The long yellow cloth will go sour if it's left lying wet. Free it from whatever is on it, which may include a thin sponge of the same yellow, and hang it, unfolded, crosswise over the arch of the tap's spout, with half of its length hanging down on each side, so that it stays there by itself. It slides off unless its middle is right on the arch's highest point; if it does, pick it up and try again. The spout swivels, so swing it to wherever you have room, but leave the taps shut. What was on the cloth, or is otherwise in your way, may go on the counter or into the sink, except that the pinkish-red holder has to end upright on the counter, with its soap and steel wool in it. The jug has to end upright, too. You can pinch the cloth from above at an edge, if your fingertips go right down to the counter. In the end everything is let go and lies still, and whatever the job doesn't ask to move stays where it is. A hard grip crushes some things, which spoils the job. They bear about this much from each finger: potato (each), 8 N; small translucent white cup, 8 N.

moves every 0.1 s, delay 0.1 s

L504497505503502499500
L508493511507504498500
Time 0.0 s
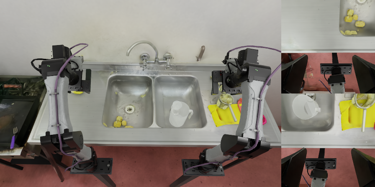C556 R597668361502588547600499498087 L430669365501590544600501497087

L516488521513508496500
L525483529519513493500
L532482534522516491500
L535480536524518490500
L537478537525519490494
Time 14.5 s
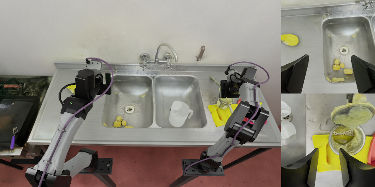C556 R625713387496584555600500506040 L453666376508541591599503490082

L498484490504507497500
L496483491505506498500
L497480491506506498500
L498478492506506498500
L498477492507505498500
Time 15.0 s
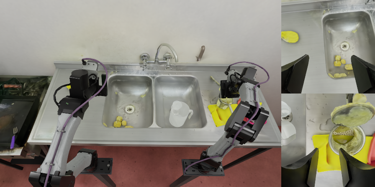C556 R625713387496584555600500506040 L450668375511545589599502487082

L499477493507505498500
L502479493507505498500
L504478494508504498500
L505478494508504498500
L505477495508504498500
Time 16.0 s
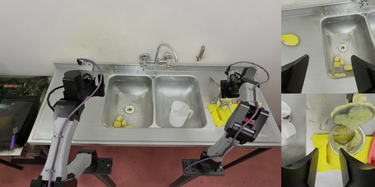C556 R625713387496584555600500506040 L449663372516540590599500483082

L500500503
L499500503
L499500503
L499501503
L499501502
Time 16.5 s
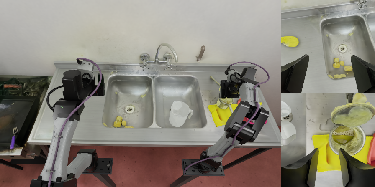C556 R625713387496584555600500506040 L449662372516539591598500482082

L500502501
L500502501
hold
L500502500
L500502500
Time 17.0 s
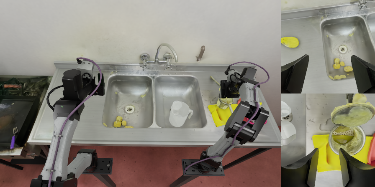C556 R625713387496584555600500506040 L449662373516539591598500482082

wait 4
R502501504501500499500
R504502507503500499500
R505510511503500498500
R506518514503500498500
R504527512502500499500
R503532508500501500500
R501529506
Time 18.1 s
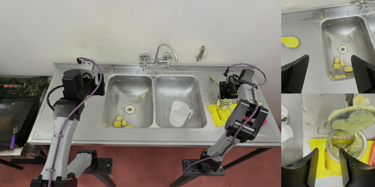C556 R626719389497583555600500506040 L449662373516539591598500482082

R501524507
R501521508501500499500
R501521509
R501514508
R500508506
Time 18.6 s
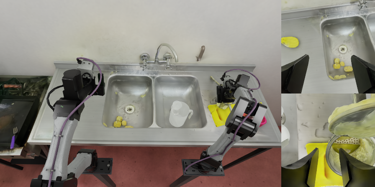C556 R626730389496584554600501506040 L449662373516539591598500482082

R500502506
R500501506
R499501505501501500460
R498502503500501500460
R498502502500501500481
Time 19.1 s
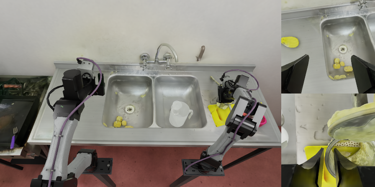C556 R627730391497583556600500506015 L449662373516539591598500482082

R498502499499500501490
R498502499499500501490
R498502499499500501490
R498494499
R498486499
R499470499
R499455499
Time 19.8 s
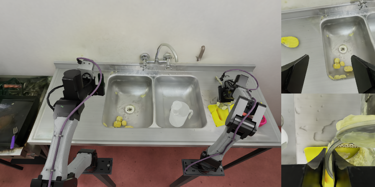C556 R627730391497583555600500505010 L449662373516539591598500482082

R500440502
R503429506504499498490
R503439507506499497490
R502453504506499497490
R501465501506499497490
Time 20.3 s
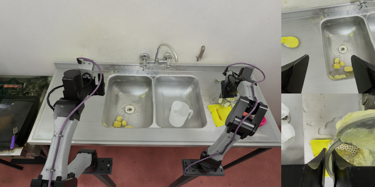C556 R626720390495586551600503505010 L449662373516539591598500482082

R501467502506499497490
R503465505508499496490
R504465507509499496490
R504466508509499495490
R504469508509499496490
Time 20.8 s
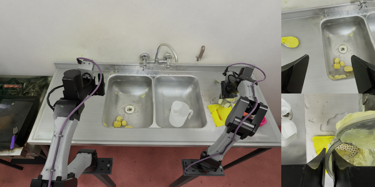C556 R625718389494587549600504505010 L449662373516539591598500482082

R504479507507499497490
R502492504503499499490
R501502501
R501505501
R501504502
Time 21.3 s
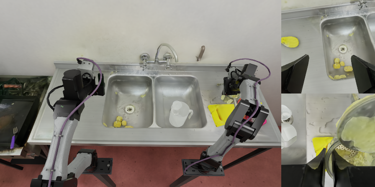C556 R626710390497584555600501505010 L449662373516539591598500482082

R501504502
R501504502
R501504502
R501504502
R501504502
R501503502
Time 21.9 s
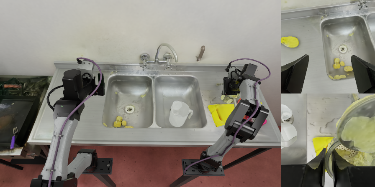C556 R626710390496584555600501506010 L449662373516539591598500482082

R501504502
R501499509503503499490
R500494516506506499490
R499491527510513499490
R496491535512518500490
R496495542510524499490
R500500545508528498490
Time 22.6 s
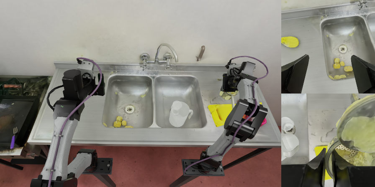C556 R624708398500578562600501498010 L449662373516539591598500482082

R505504546506532497490
R510499548506534496490
R513491550509536494490
R514486551510536493490
R514487547510536493490
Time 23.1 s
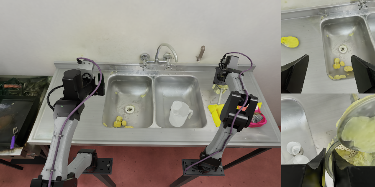C556 R621713415518577561595502470010 L449662373516539591598500482082

R513491543508535494490
R512499531506532494490
R511505520503529495490
R509505511503523496490
R507500509504518496490
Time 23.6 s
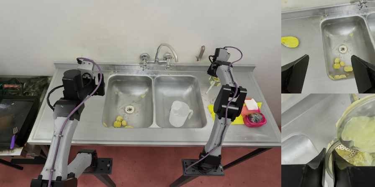C556 R621715431537573558583503444010 L449662373516539591598500482082

R505508499501514496490
R503517493498511497490
R500529486493509499490
R498540480489508501490
R495543477486507503490
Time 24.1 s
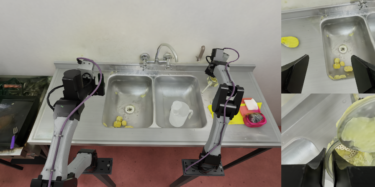C556 R620718433540573556578505438010 L449662373516539591598500482082

R493544476484506505490
R491543476484505505490
R489538478486504505490
R491524484491504503490
R494513488494503501490
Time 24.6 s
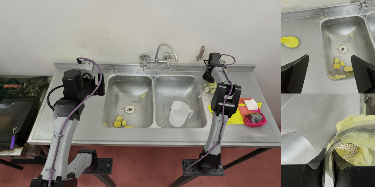C556 R618730428536581546576502435010 L449662373516539591598500482082

R495510489494503500490
R496510489494503500490
R496509489495503500490
R495509489495503500490
R496509489495503500530
R496509489495502500530
R499509489495502499523
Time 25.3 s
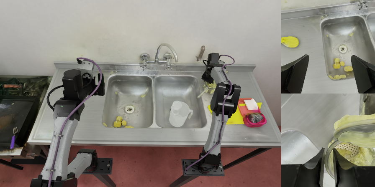C556 R617730428536582545576503435027 L449662373516539591598500482082

R503508489495502499500
R505508490495502499500
R505507492496501499500
R504506495
R503501497
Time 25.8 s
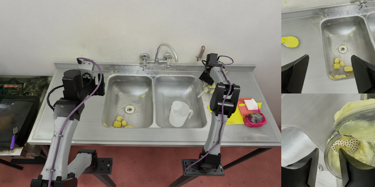C556 R616731426537583542575501434039 L449662373516539591598500482082

R502497497
R501490497
R501482498
R500470499
R499460500
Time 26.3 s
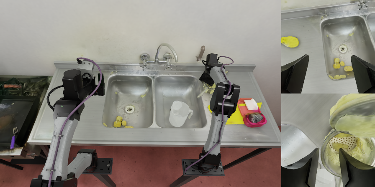C556 R616731424537584539575498433039 L449662373516539591598500482082

R497449500503500499500
R496442498504500499500
R496451498504500500500
R495462498504499500500
R495470499504499500500
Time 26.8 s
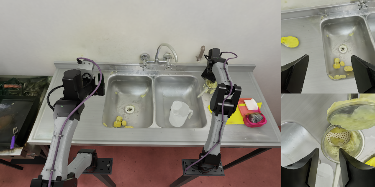C556 R616722423537585537574497433039 L449662373516539591598500482082

R496472502505499500500
R496471504506499500500
R496470506507499499500
R496473506507499499500
R497479505506499500500
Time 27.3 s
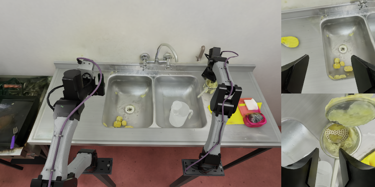C556 R615718422537585537574497433039 L449662373516539591598500482082

R499490503
R500500502
R500505502
R501506502
R500505502
R500505502
R500505501
R501505501
R500505501
R500505501
R500505501
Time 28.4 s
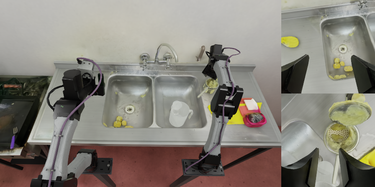C556 R615713423538583541575500433039 L449662373516539591598500482082

R500505500
R500505500
R500506499
R500505499
R500505499
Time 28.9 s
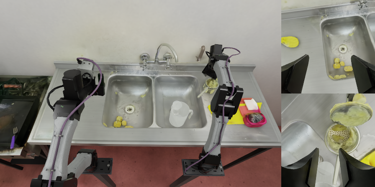C556 R614713424537583542575500434039 L449662373516539591598500482082

R502494500501501499500
R505483501505502499500
R512469493508505498511
R519456484511508497511
R524453471511511496515
R529450466512512495509
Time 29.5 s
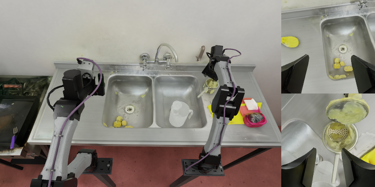C556 R616712420538582542573502432051 L449662373516539591598500482082

R524459472510511494505
R525468472508511494511
R527474469506512494510
R527476467505512494506
R532472466507514493506
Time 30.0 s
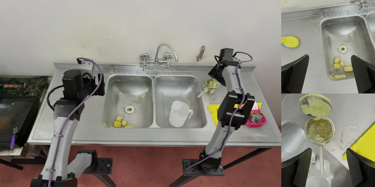C556 R622705408543580542565504424067 L449662373516539591598500482082

R534471466508515492506
R535473463507516492500
R528476473506513492500
R528481473506513492505
R529486470505514492505
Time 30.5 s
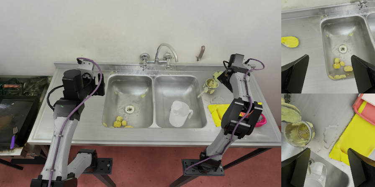C556 R632702395552577538554505416074 L449662373516539591598500482082

R534489462504516492500
R530484470505514492500
R529483471505513491500
R529485470505513491500
R533488462504515491500
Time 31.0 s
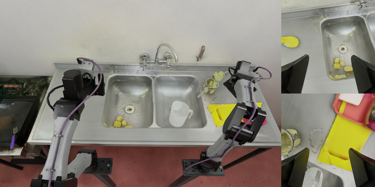C556 R640704384559575530542504409077 L449662373516539591598500482082

R529487469504514492500
R527489471503513492508
R526493470502512492508
R529499463501513492505
R526495469501512493500
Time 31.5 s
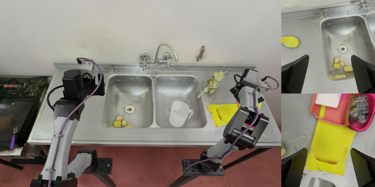C556 R648708372564573521529502404085 L449662373516539591598500482082

R527496476501510492500
R530500480502508492500
R533507477500508492500
R529504480499507493500
R527501488499504492500
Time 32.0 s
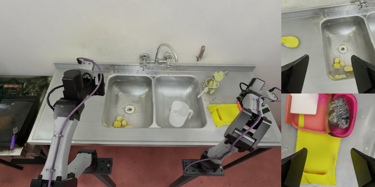C556 R657714362568572513517502402085 L449662373516539591598500482082

R526503493499503493500
R525508493498503494500
R522509493497502495500
R519506494497502495500
R516502495498501495500
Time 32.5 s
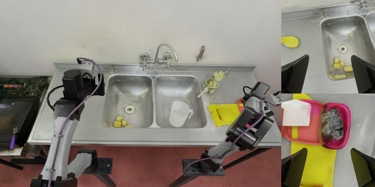C556 R664718360571570511514502401085 L449662373516539591598500482082

R515502495498501496500
R514503494497501496500
R513504494497501497500
R512504494497501497500
R510502494497501497500
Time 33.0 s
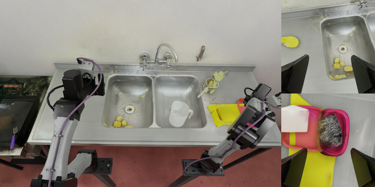C556 R668719360572568511513502401085 L449662373516539591598500482082

R508501494498501498500
R506500495498501498500
R505500495497501498500
R505500495497500498500
R504500495497500498500
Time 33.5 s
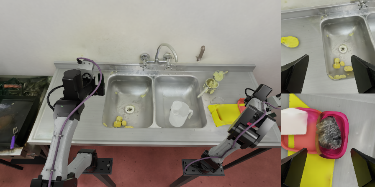C556 R669720359573568511513502401085 L449662373516539591598500482082

R504500495
R503499496
R503499497
R502499498
R502499498
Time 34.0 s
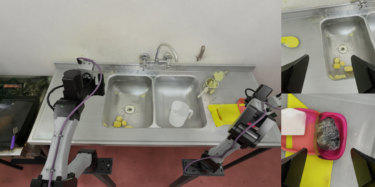C556 R670720358573567510513500401085 L449662373516539591598500482082

hold
hold
hold
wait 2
R502501503502501499500
R505503505
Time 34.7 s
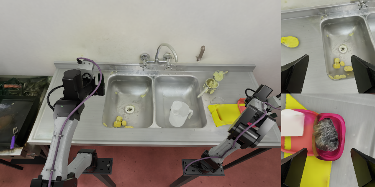C556 R670720358574567509513499401085 L449662373516539591598500482082

R508511505503502498500
R509518504503502498500
R506528500501502499500
R503534496500502501500
R505530498
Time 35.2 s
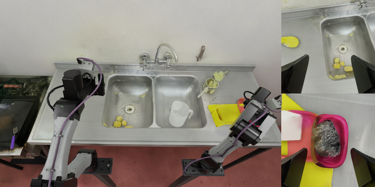C556 R672727358574566508511499401085 L449662373516539591598500482082

R509523501
R513515505
R513513506
R509508506
R504506504
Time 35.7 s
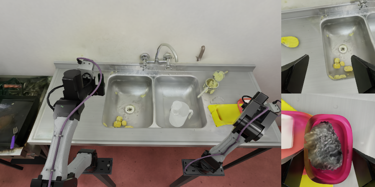C556 R676735358575565507509500400085 L449662373516539591598500482082

R500506501499499503500
R499506501499499503500
R499506501499499503500
R499506501498499503500
R498506501498499503482
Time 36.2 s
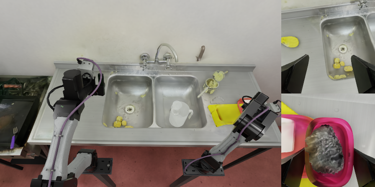C556 R677735359576565507509500400085 L449662373516539591598500482082

R496506500498499503482
R494507499498498504487
R493506498498498503487
R493506499498498503487
R493500498498498503490
R494495498498498503490
R495483499499499503490
